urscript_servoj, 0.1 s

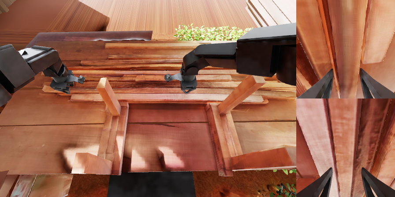R joints -70 18 113 -53 -56 39 50, 606 -162 68, 1 -13 -99, 100 -1 1, 51. L joints 59 -35 -78 33 -18 -65 2, 604 439 52, 1 10 -100, -100 3 0, 46. Torso joints 31. Base. Camera 219 27 618, 50 0 -86, 1 -100 0
servoj([-1.2234, 0.3195, 1.9656, -0.9311, -0.9807, 0.6866, 0.8733]) # right
rq_move(124) # right
servoj([1.0216, -0.6047, -1.3563, 0.5833, -0.3173, -1.1303, 0.0418]) # left
rq_move(139) # left
set_torso([0.031])
set_base([0.000, 0.000, 0.0000])

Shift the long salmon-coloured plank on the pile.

servoj([-1.2234, 0.3160, 1.9694, -0.9261, -0.9807, 0.6880, 0.8727]) # right
rq_move(123) # right
servoj([1.0202, -0.6011, -1.3620, 0.5755, -0.3230, -1.1272, 0.0435]) # left
rq_move(138) # left
